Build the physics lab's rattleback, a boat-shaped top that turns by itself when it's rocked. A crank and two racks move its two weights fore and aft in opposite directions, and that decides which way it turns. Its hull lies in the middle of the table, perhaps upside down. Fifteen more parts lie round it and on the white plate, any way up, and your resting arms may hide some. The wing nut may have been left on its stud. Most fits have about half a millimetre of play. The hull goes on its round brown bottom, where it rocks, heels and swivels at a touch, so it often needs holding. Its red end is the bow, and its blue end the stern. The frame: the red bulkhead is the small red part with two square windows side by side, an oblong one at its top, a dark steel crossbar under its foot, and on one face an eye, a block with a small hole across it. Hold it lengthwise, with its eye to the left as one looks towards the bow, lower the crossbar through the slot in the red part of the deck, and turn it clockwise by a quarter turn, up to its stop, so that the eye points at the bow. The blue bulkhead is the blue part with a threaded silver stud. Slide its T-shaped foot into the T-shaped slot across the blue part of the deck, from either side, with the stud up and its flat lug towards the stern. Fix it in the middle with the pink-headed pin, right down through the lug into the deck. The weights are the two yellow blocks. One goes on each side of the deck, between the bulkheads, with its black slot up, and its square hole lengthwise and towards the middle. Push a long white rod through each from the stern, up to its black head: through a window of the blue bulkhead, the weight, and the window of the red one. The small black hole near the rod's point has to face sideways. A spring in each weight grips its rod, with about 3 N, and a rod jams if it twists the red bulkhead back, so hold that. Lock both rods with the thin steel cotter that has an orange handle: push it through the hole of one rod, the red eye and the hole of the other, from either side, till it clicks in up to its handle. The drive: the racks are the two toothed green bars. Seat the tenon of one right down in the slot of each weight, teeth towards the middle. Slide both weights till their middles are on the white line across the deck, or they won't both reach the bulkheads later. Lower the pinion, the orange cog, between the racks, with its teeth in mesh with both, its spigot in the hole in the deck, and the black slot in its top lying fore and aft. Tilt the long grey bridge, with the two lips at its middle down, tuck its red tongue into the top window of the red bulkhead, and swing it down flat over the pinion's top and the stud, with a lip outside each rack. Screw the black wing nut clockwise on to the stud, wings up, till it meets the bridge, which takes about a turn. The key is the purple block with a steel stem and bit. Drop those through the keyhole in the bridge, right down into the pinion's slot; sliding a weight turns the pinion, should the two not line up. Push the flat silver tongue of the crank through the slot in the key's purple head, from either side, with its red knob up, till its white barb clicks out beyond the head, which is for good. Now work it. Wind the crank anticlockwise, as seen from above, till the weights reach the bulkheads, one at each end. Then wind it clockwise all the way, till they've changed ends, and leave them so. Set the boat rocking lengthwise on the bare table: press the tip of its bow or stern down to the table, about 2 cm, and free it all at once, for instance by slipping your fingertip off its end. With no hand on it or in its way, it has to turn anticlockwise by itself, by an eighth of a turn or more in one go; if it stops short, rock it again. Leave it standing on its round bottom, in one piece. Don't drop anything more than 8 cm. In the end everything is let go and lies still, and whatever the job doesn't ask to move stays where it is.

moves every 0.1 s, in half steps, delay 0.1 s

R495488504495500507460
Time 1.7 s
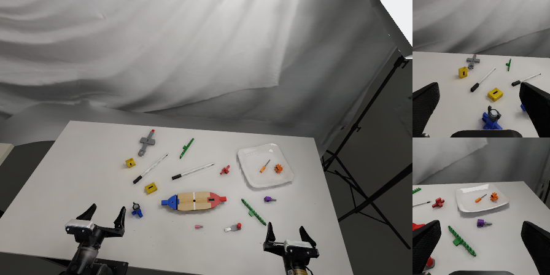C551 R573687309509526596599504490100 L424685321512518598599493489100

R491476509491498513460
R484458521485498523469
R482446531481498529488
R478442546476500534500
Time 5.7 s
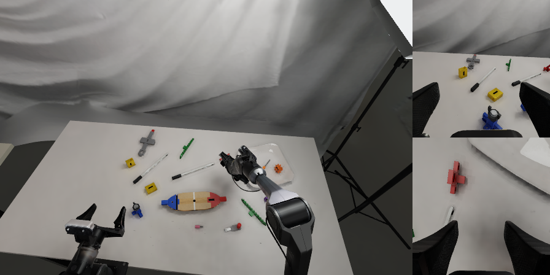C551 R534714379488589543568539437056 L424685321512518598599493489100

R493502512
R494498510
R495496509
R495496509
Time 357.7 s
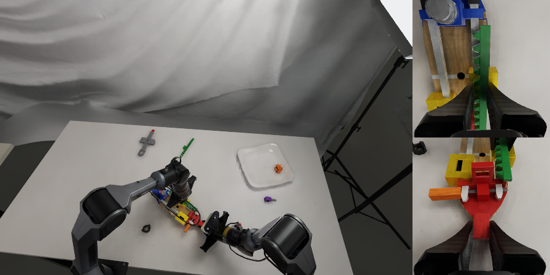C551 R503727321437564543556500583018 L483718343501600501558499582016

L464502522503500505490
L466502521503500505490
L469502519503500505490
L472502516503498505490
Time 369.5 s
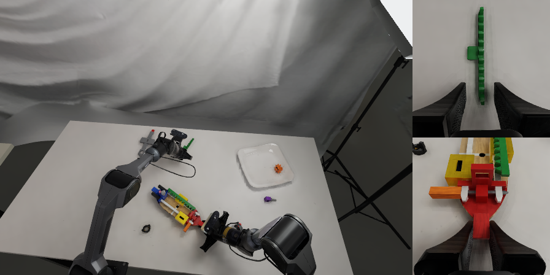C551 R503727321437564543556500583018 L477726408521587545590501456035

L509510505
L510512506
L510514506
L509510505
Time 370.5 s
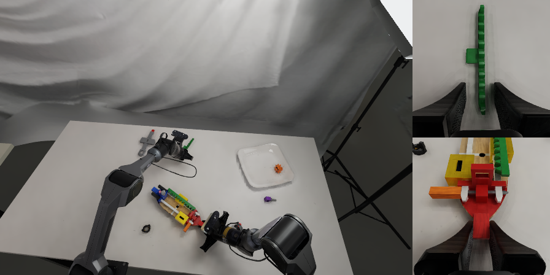C551 R503727321437564543556500583018 L478729410522587545590501456035

L504500498
hold
hold
hold
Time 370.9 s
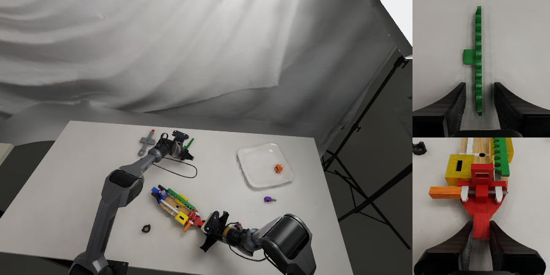C551 R503727321437564543556500583018 L478729409522586545590500456035

L499500498500500500466
L497500499500500500466
L499500498500500500480
L499502498500500500494
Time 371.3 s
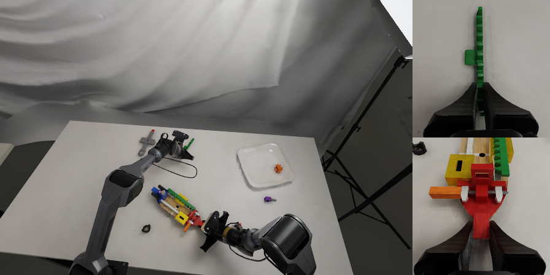C551 R503727321437564543556500583018 L478728410522586545590500456007

L499500498500500500494
L499500498500500500494
hold
hold
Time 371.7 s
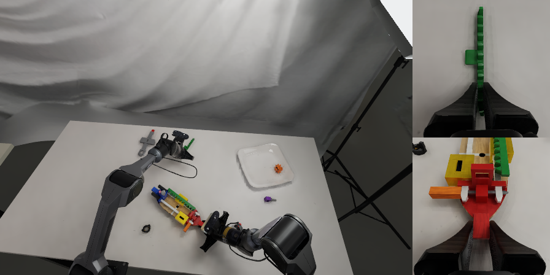C551 R503727321437564543556500583018 L478729410522586546590500456007

hold
hold
R500500500500500500514
hold
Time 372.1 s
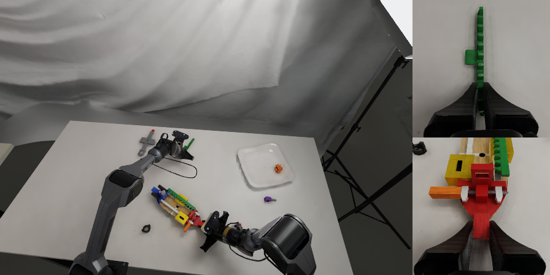C551 R503727321437564543556500583019 L478729410522586546590500456007

hold
R506500508500504500492
R506500508498504501491
R506500508498504501494
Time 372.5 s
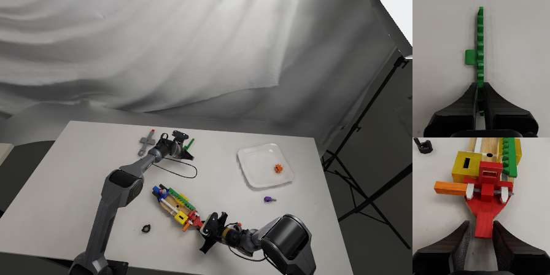C551 R502727319436564542554499584025 L478729410522586546590500456007

R505498506
R503498505
R502500504
hold
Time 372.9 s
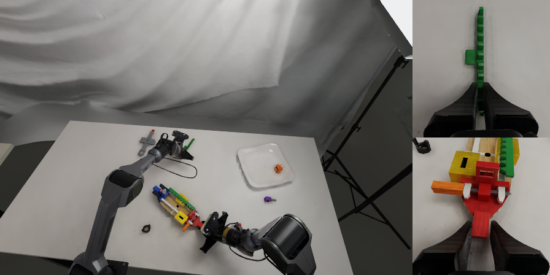C551 R502727320436564542554499584022 L478729410522586546590500456007

hold
hold
hold
R499498503502500499522
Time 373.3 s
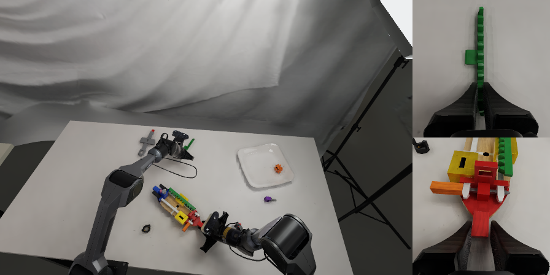C551 R503727320436564542555500584022 L478729410522586546590500456007

R498498501502500499522
R498498501502500499513
hold
hold
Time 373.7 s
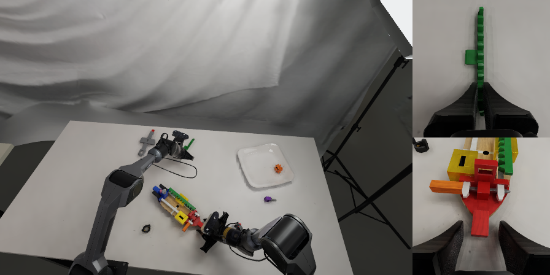C551 R503728320437565542555500584043 L478729410522586546590500456007

R498496501
hold
R511484495
R523472489498500501500
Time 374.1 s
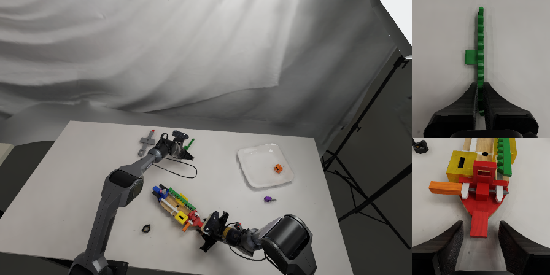C551 R503727320437564543555499583043 L478729410522586546590500456007

R531464482502498495500 L500480500
R539464481501496488500 L500460500
R533474490509492478506 L513448489510508502494
R526482503514488469506 L528440484522514505494
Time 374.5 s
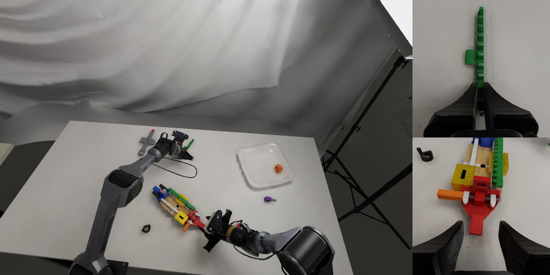C551 R506719320437564544554495584044 L478727408521587544590500456007

R520488513519484462500 L545442473533522504494
R512484521523482460500 L557448466541528502494
R510478520521480461500 L560454455542532499494
R511476519521482461500 L559456449541532498494
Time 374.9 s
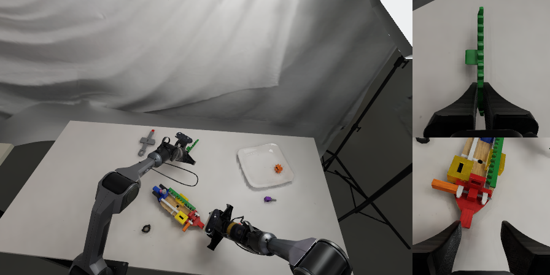C551 R509716322446570546543476587048 L483721401524582552584510446007

R515472517517482463500 L557454443539532494494
R515472513517482463500 L555454440538532490494
R513478509509488473500 L543460456529526490494
R514476511508488471500 L541462453526524489494
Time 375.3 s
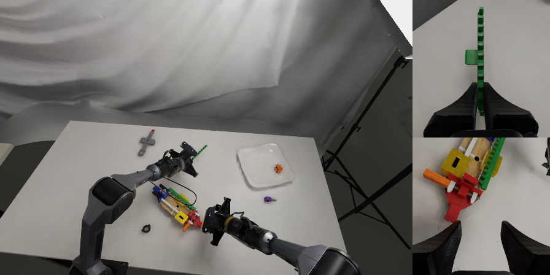C551 R511711325456575549528460587048 L490717390534572560573520434007

R517472516509488469500 L542462444525526488494
R518472518510490471500 L541464447523524489494
R525466523506490471500 L540464440523524489494
R530462525502490468500 L537462435524526486494
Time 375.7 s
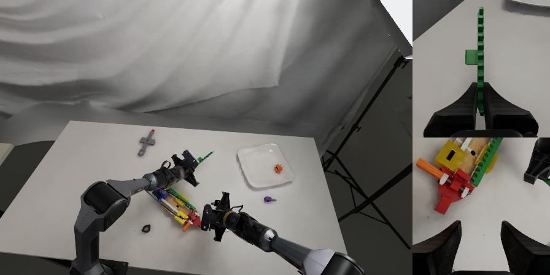C551 R513706328464579550517453587048 L495714380545565561564524427007

R530460525500490469500 L535462436522524487494
R532458520495490471500 L534462432522526485494
R534456515491490473500 L533462426521526483494
R532456511488488475500 L530464425519528484494
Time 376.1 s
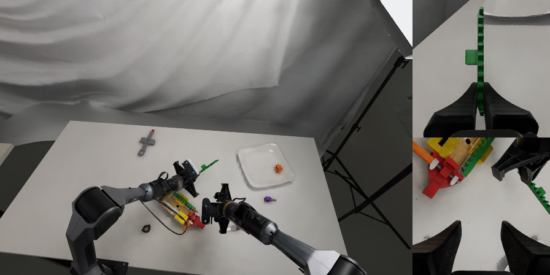C551 R517699332474584548502451587048 L498711369555558560556528422007

R525454501485484478500 L528464421519528484494
R522452494484480481500 L525462419516528483494
R519456489483478484500 L523464420515526481494
R516456483482476486500 L520464419514526482494
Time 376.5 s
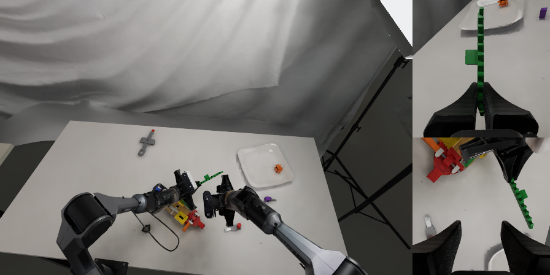C551 R520690332479589540488457590048 L500708355567551555545531416007

R513458480482476491500 L518464418513524480494
R511462481483476493500 L516466423511524481494
R508476485488484495500 L514470446510518484494
R507490492491492495500 L512472456508514485494
